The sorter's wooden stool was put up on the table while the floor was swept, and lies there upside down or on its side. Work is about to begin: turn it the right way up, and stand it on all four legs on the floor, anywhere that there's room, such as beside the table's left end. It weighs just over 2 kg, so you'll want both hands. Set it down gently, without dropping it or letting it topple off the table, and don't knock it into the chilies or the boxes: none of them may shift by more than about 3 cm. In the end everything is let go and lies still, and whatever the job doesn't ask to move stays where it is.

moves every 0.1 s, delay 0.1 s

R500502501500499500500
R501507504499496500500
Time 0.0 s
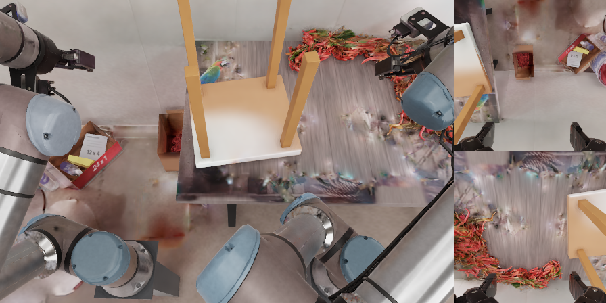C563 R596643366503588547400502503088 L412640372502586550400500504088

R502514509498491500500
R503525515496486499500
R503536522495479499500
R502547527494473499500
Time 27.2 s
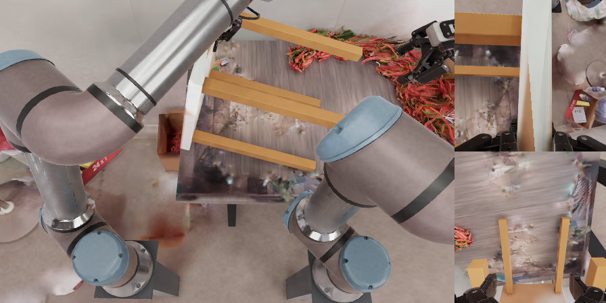C563 R604658383445583511479500402087 L487655402474595486405476519034

L499445500504500520490
L499443500504500521490
L496442496504503519490
L493442492504505517490
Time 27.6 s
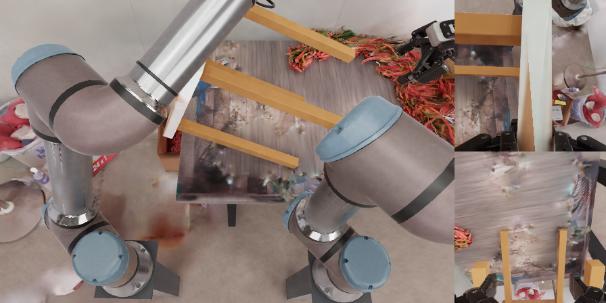C563 R604658383445583511479500402087 L486641402459591489410461518034

L487445486503508513490
L483448482502511509490
L481454480501513505490
L480459479500514503490
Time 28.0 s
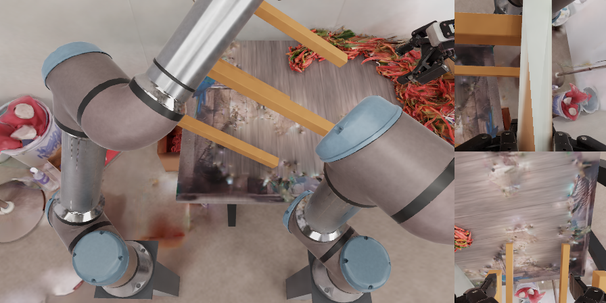C563 R604658383445583511479500402087 L484628400448585494416450521034

L484469483500511501490
L489479488500507500490
L493489493500504500490
L497495496
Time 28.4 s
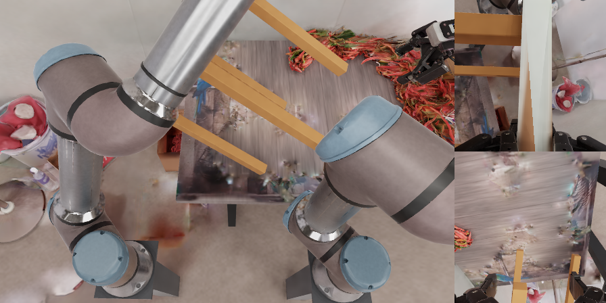C563 R604658383445583511479500402087 L480620396447585499419449529034

L498497498
L499498499
hold
hold
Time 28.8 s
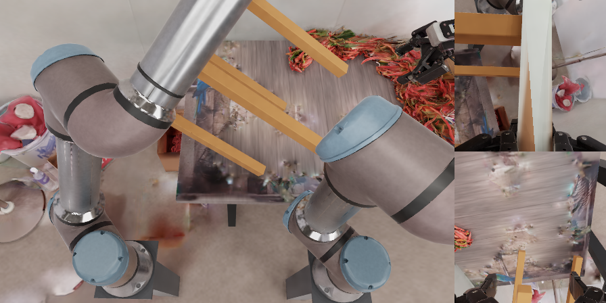C563 R604658383445583511479500402087 L479619395447585500419449530034

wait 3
L495500502
L481500505500497500490
L459500510500494500490
L431500514500489499490
L403501515499485499490
L375501511499481498490
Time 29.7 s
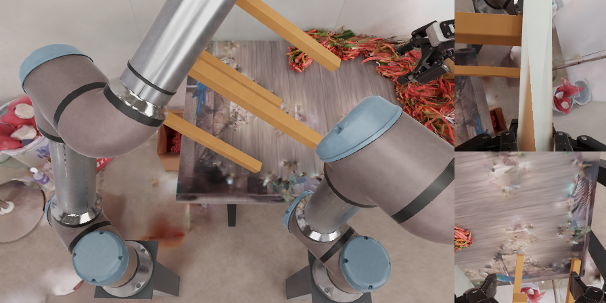C563 R604658383445583511479500402087 L471619397447585498418449527034

L396502507499484498490
L379503498499481498490
L363506487499479497490
L388506486499482498490
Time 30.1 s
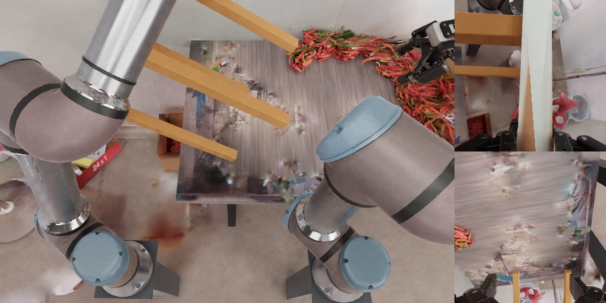C563 R604658383445583511479500402087 L444619399449586490414451515034

L369508472500479498490
L357512456500476498490
L384511460500481498490
L371514442500478498490
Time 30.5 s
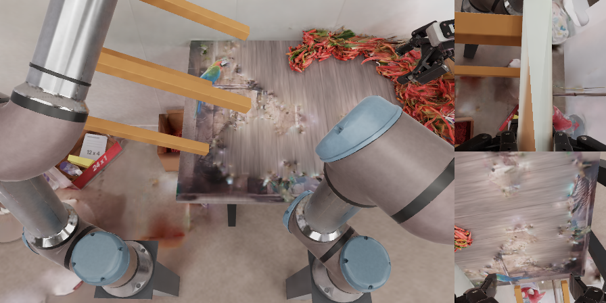C563 R604658383445583511479500402087 L412620394454586481412453500034

L408512454500484498490
L395516435500480498490
L388520416501477498490
L409517428500481498490
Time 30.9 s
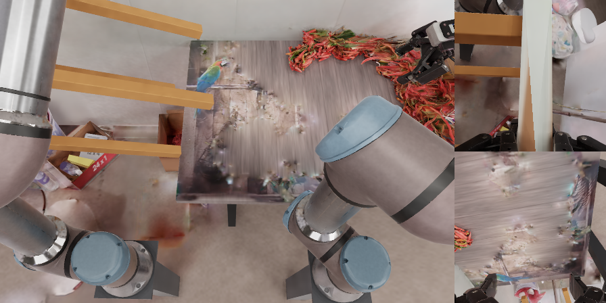C563 R604658383445583511479500402087 L386623382459587474412454486034

L405521410501478498490
L410525398501477498490
L431521417501482498490
L434524406501481498490
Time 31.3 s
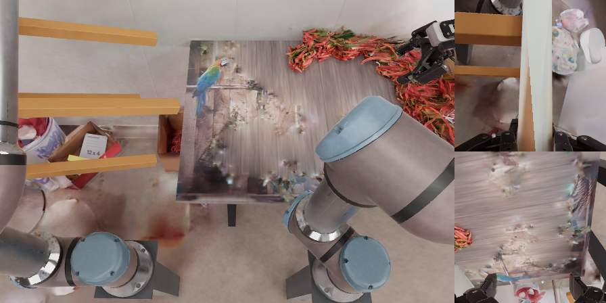C563 R604658383445583511479500402087 L362628361465588468416456470034

L443526403501481498490
L449528399501480499490
L457528401500481499490
L467525415500484499490
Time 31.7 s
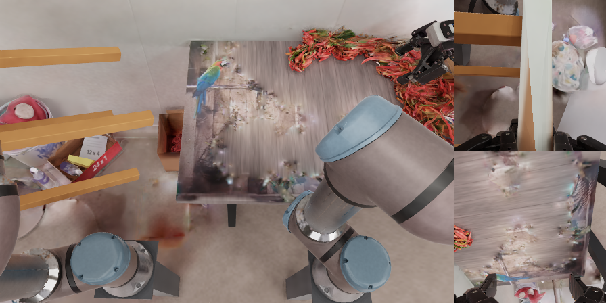C563 R604658383445583511479500402087 L347633339472589463421457456034

L478519435500488499490
L487513458500492499490
L493508476500495500490
L496505488
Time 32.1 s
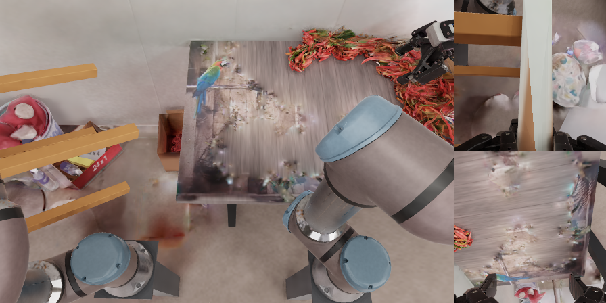C563 R604658383445583511479500402087 L341638322477589461426458448034

L498503495
L499502498
L499502499
hold
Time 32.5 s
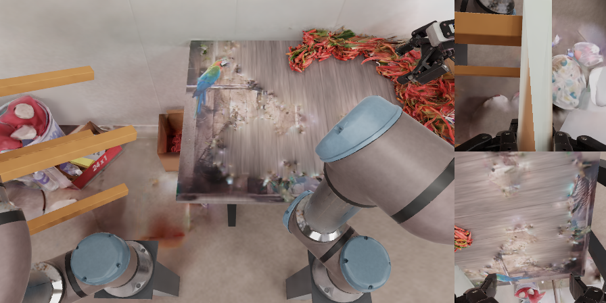C563 R604658383445583511479500402087 L340639319477589460427457447034

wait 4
L498503502
L494512508500499500490
L486526517499497501490
L477545526498495501490
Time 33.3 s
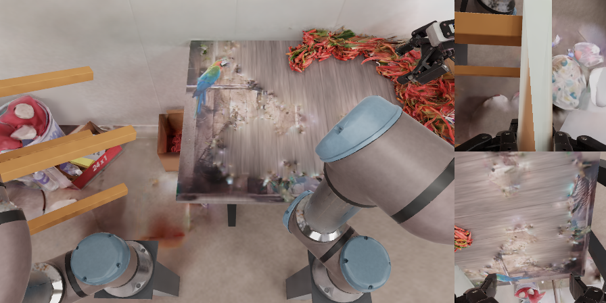C563 R604658383445583511479500402087 L339640320477589460427457446034

L468565534497492502490
L460587538495490503490
L455608538494488504490
L464590529495491503490
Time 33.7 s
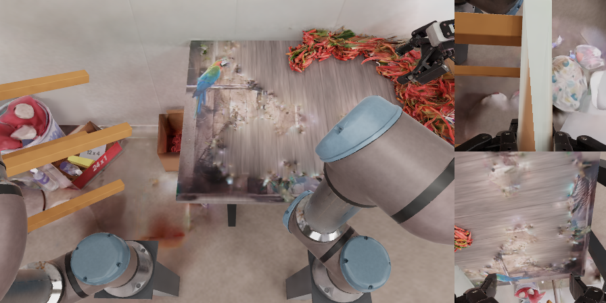C563 R604658383445583511479500402087 L332654327478588457431455443034

L463605524495489503490
L462620516494488504490
L470599510495490503490
L469618502494489504490
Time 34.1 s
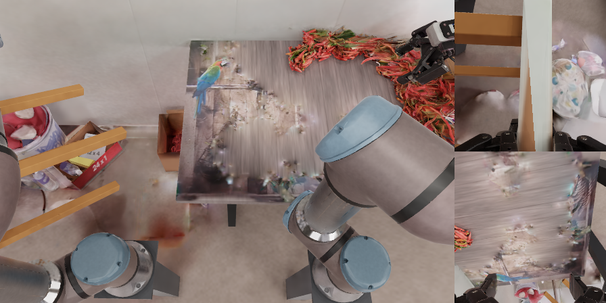C563 R604658383445583511479500402087 L323679334480585451438451439034

L472633491494487504490
L479609489495490504490
L482625477494488504490
L488635463493487505490
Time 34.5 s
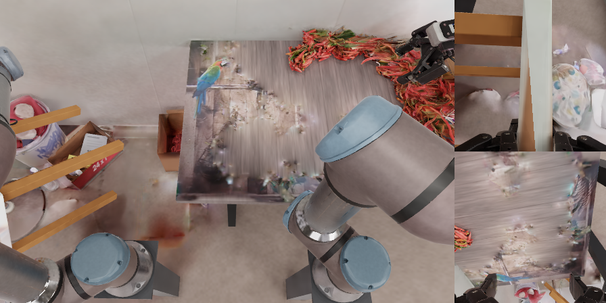C563 R604658383445583511479500402087 L316708334482582446446446436034

L492609467494489504490
L498620453493488504490
L505623440493487505490
L506598449494490504490
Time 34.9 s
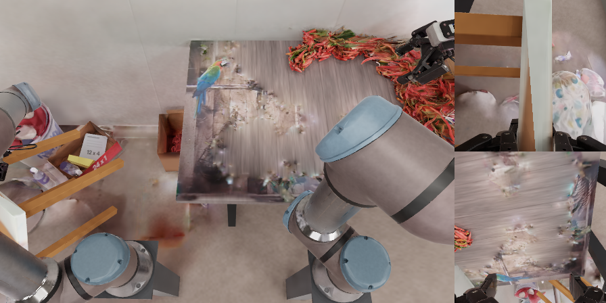C563 R604658383445583511479500402087 L313736326485579440454441434034

L514603437493489504490
L521601428493489504490
L519578441494491503490
L526579431494491503490
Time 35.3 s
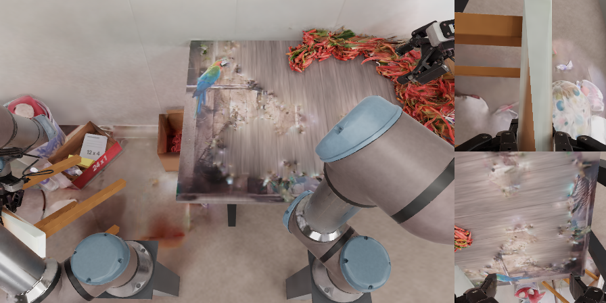C563 R604658383445583511479500402087 L316762312488575435463436433034

L530573427494491504490
L535571422494490504490
L538564421494491504490
L537554428494491504490
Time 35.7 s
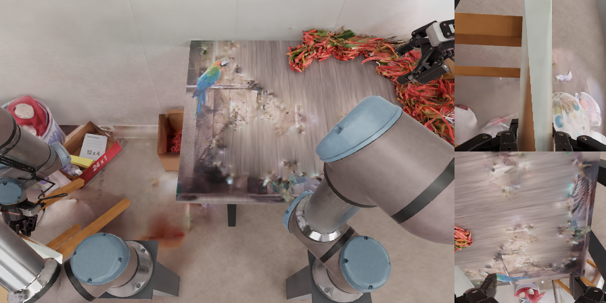C563 R604658383445583511479500402087 L322780295491572431470432433034

L533541439495493503490
L525528455496495502490
L517517470497497501490
L510509482
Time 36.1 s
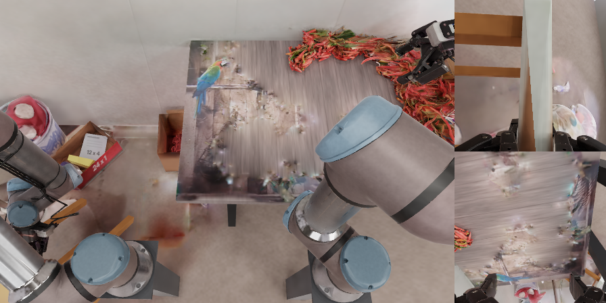C563 R604658383445583511479500402087 L329791281493569428477428434034

L506505490
L504502494
L502501497
hold
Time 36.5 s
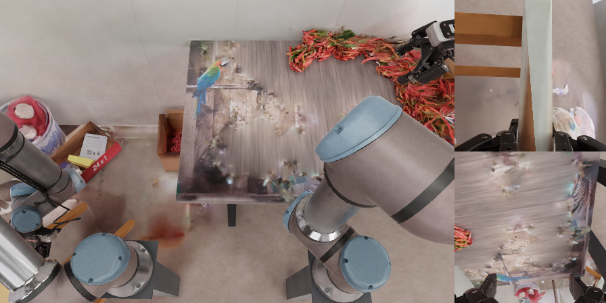C563 R604658383445583511479500402087 L331793277494568427478428435034

hold
hold
hold
hold
hold
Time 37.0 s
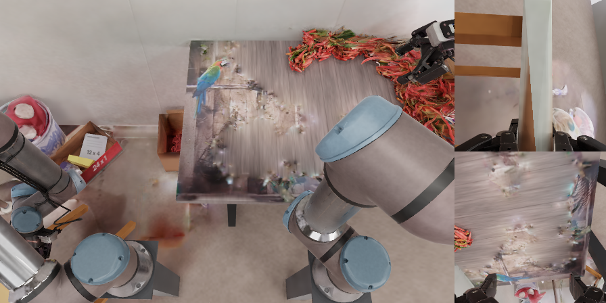C563 R604658383445583511479500402087 L332793277494567426478427435034

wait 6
L501506500
L501513499
L501515498
L503513502498500500490
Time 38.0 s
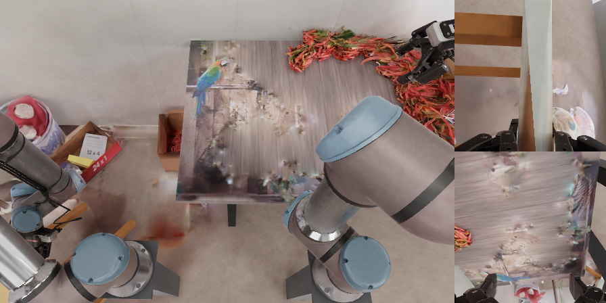C563 R604658383445583511479500402087 L331794277494568427478427435034

L505508508
L506504513496500501490
L508501516495500501490
L508499518494500502490
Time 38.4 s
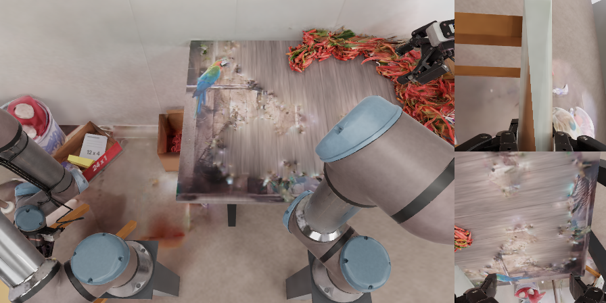C563 R604658383445583511479500402087 L332796279493567426478426436034

L508498519494500502490
L508498517495500502490
L508499517495500501490
L508499517495500501490
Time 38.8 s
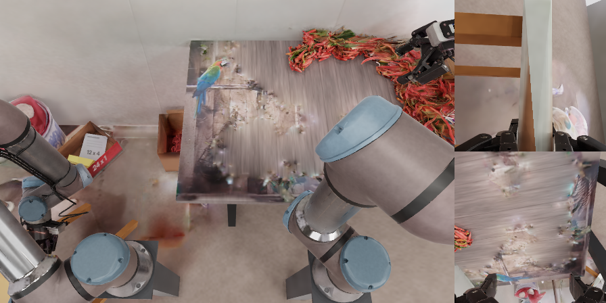C563 R604658383445583511479500402087 L334796284492563423479423439034

L509500518494500501490
L509500519494500501490
L509500519494500502490
L509500519494500502490
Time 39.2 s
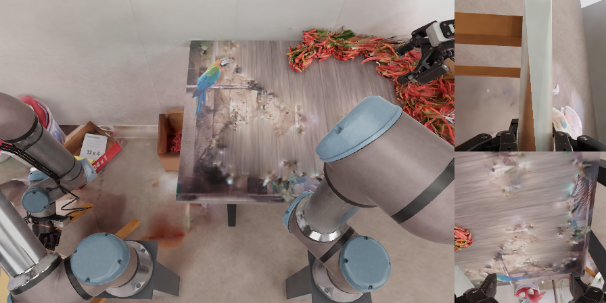C563 R604658383445583511479500402087 L335795288491560421480421442034

L508500517495500502490
L508500517495500501490
L508500517495499501490
L509501518494499501490
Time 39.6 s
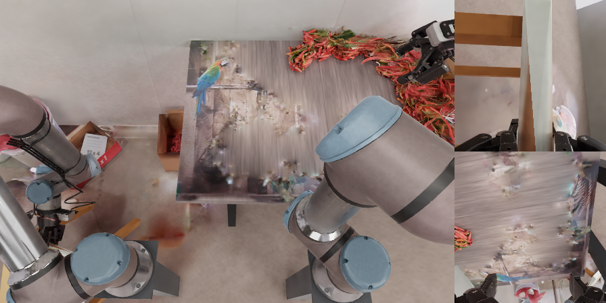C563 R604658383445583511479500402087 L337795293490557418481418445034

L509501518494499501490
L509501519494500502490
L509501519494500502490
L508501517494500502490
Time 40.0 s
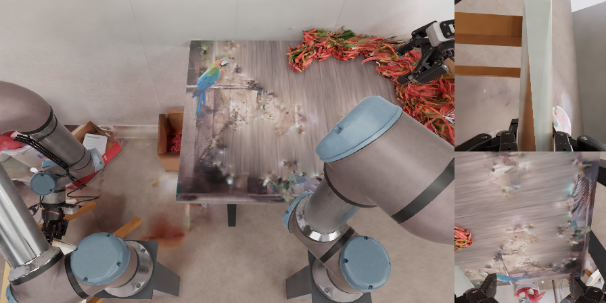C563 R604658383445583511479500402087 L339795298490553416483416449034

L509502517494500501490
L509502516494500501490
L509502517494500501490
L509503518494500501490
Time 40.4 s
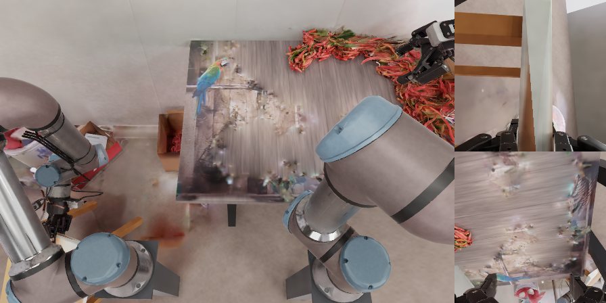C563 R604658383445583511479500402087 L341796303489550414484414452034

L509503518494500501490
L509503518494500502490
L508502516494500502490
L508503516494500502490
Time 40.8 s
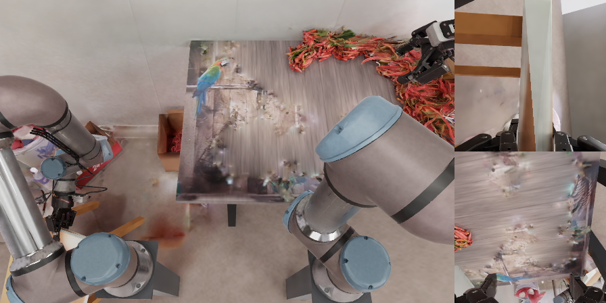C563 R604658383445583511479500402087 L343796308488546412485411456035

L508503516494500501490
L509504517494499501490
L509505518494499501490
L510505519494499501490
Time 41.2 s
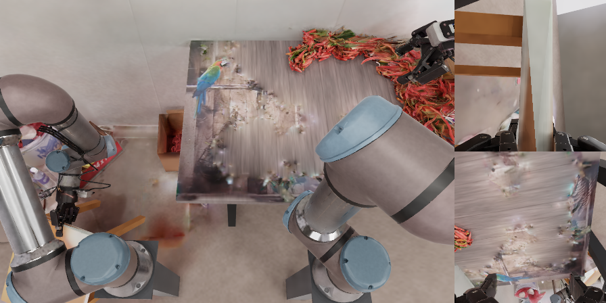C563 R604658383445583511479500402087 L344797312487542410486409460035

L510505520494499502490
L510505518495499501490
L510505519495499501490
L510506519495499501490
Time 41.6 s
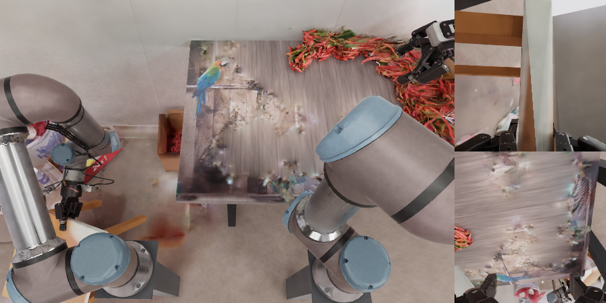C563 R604658383445583511479500402087 L346797317487537408488408464035

L511506520494499501490
L511507521494499502490
L511507521494499502490
L511507521494499502490
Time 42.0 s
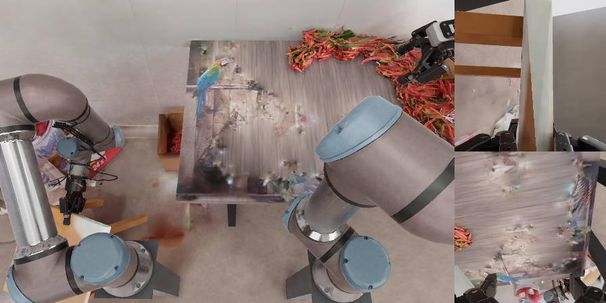C563 R604658383445583511479500402087 L348798323486534407489406468035

L510507519495500502490
L510507519495500501490
L510507519495500501490
L510508520494499501490
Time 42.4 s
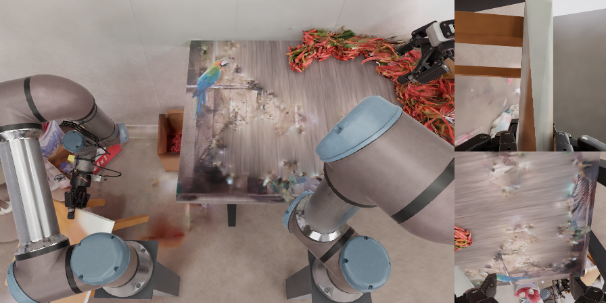C563 R604658383445583511479500402087 L350799328486529406491405472035

L510508521494499501490
L510509521494499502490
L509509521494499502490
L508508519494499502490
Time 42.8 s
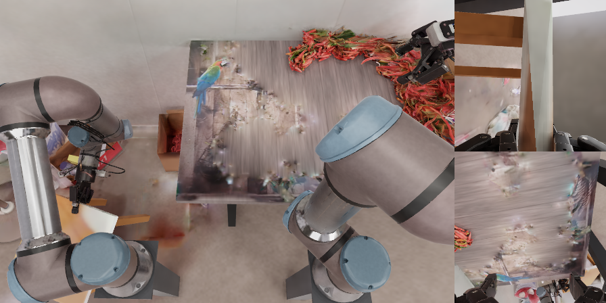C563 R604658383445583511479500402087 L352801334486525404492403476035

L508509519495500502490
L508509519495500502490
L508510519494500502490
L509510520494500502490
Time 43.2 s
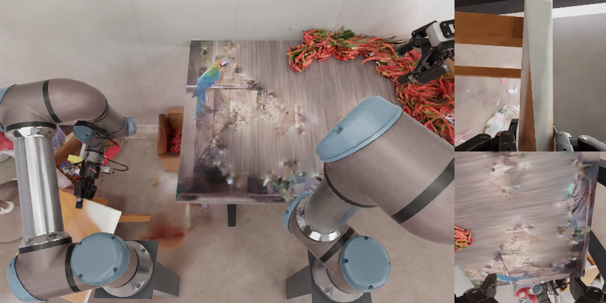C563 R604658383445583511479500402087 L354802339485521403493402480035

L509510520494500502490
L508511520494499502490
L508510518495499501490
L508510518495499501490
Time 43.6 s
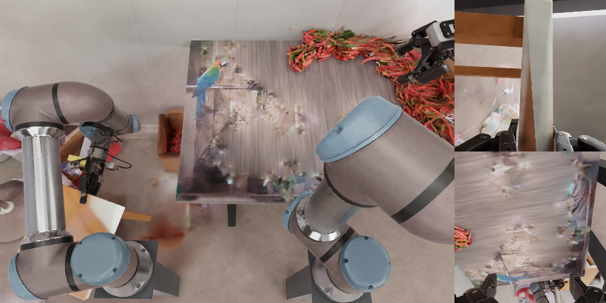C563 R604658383445583511479500402087 L355804344485516402495401484035

L508511518495500501490
L508511519494500502490
L508512519494500502490
L508512519494500502490
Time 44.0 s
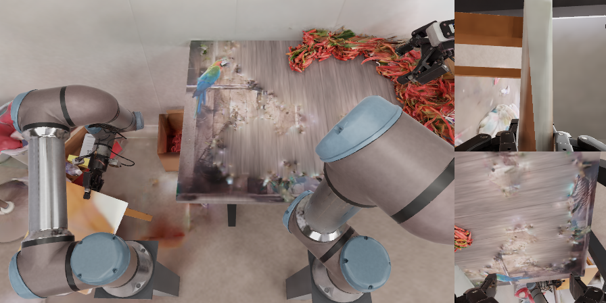C563 R604658383445583511479500402087 L357806349485512402496401488035

L508512518494500502490
L507511517495500502490
L506509513496499501490
L505508511496499501490
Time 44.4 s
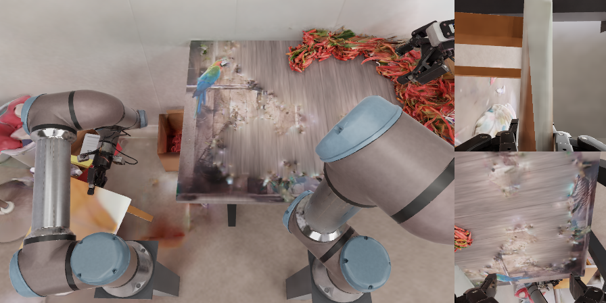C563 R604658383445583511479500402087 L359809354485508402498400492035

L505508510496499501490
L505508510496500501490
L505508509496500501490
L505507508497500501490
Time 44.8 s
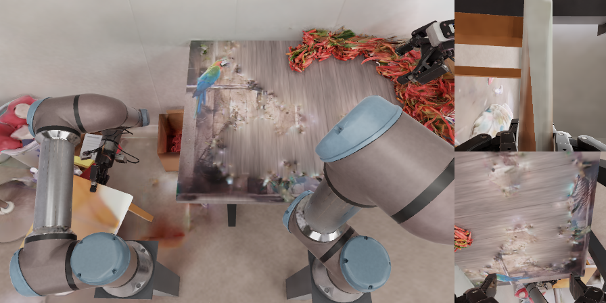C563 R604658383445583511479500402087 L360811358485505401499400495035

L504507508497500501490
L504506507497500501490
L504506506
L503505505
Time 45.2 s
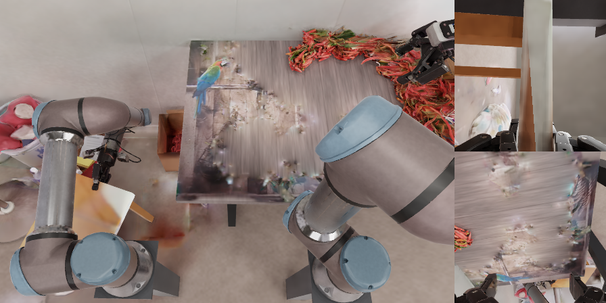C563 R604658383445583511479500402087 L361812360485503401499400497035

L503505505498499501490
L503505504
L502504504498499500490
L502504503
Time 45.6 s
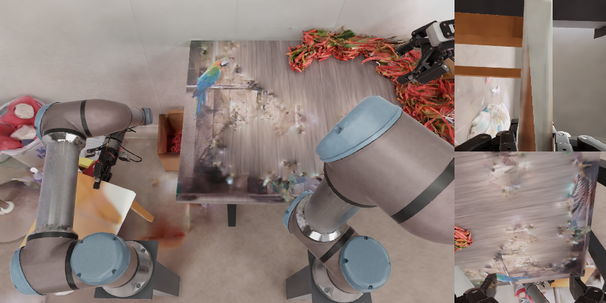C563 R604658383445583511479500402087 L361813362485502401500400498034

L502503502498500500490
L502503502
L503503501
L503503501498500500490
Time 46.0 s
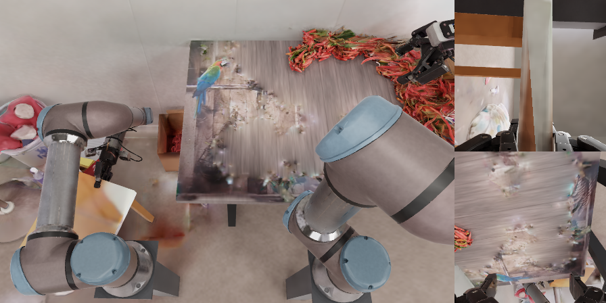C563 R604658383445583511479500402087 L362814363485501401500400499034

L502503501
L502503502498499501490
L502503502
L502503502
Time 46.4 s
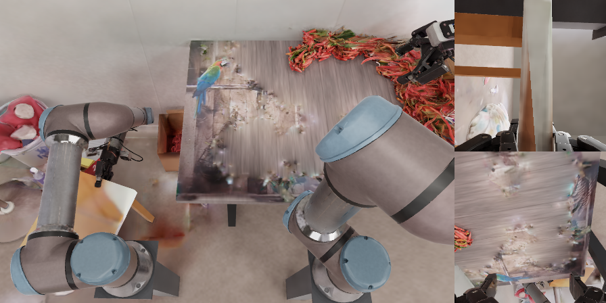C563 R604658383445583511479500402087 L362814364484501401500400499034

L502503501498499501490
L502503501
L502502500
L502502499
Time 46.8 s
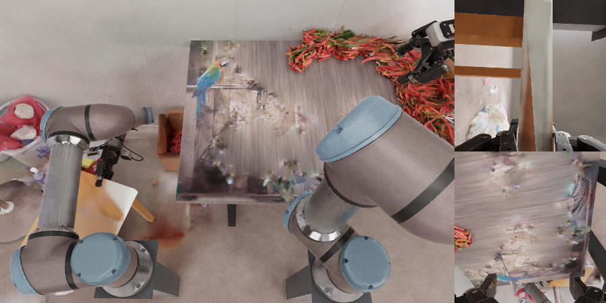C563 R604658383445583511479500402087 L362815365485500401501400500034

L502501499
L502501498
L501501498
L500500500500500500490
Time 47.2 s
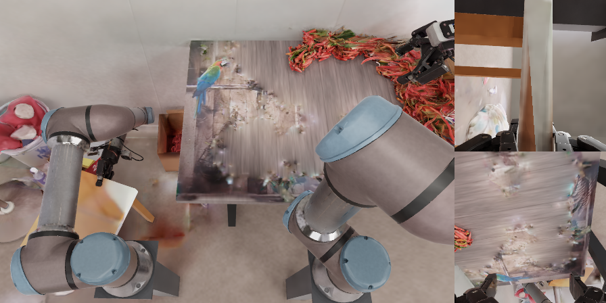C563 R604658383445583511479500402087 L362815365485499401501400500034

hold
hold
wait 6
L500500502500500500540
L500500504500500500540
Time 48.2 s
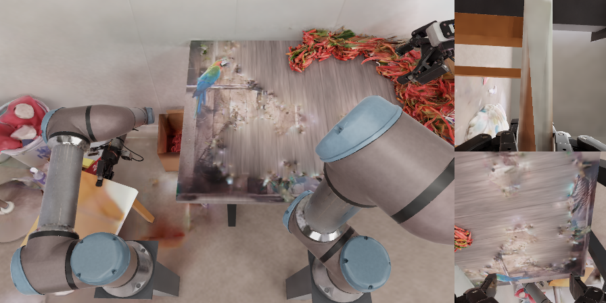C563 R604658383445583511479500402087 L363815365485499401501400501034

L502500509500500500540
L502500515500500500540
L504502518500500500540
L504503514499500500534
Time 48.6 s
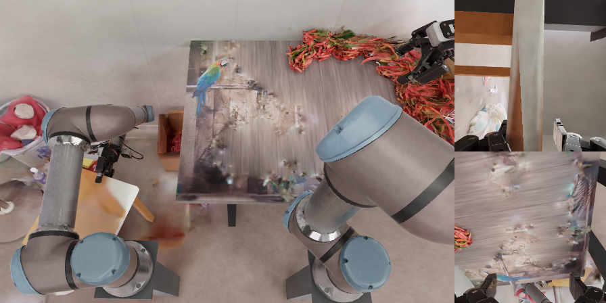C563 R604658383445583511479500402087 L362814367485500401501400500061

L504503516500500500520
L504502517500500500514
L504502519500500500510
L504502521
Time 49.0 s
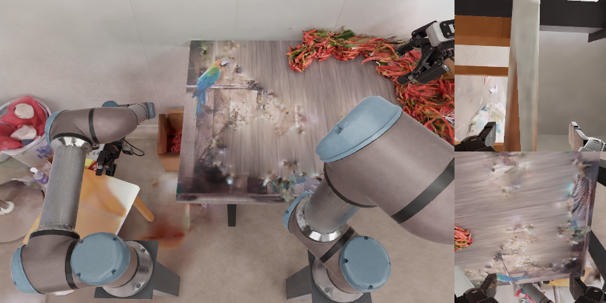C563 R604658383445583511479500402087 L363814372485500401501400500086

L504502518
L504494519
L505487521
L505471519
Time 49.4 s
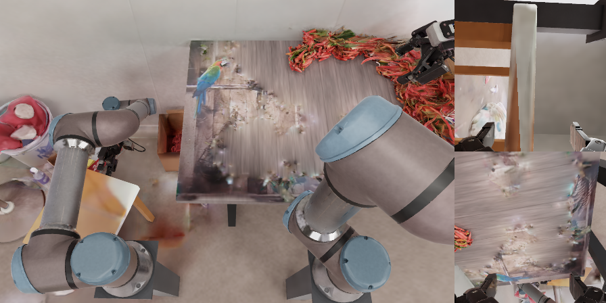C563 R604658383445583511479500402087 L364813377485500401501400500088

L504459517
L503464512
L502472508
L502485503
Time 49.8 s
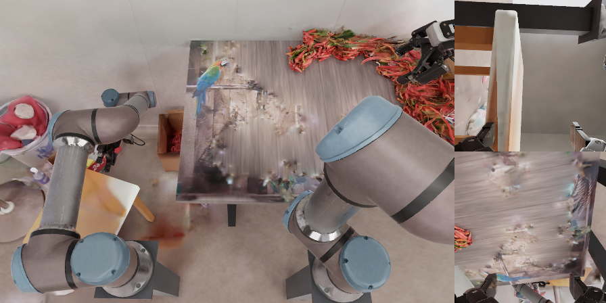C563 R604658383445583511479500402087 L365805381485500401501400500088

L502493501
L501498500
hold
hold
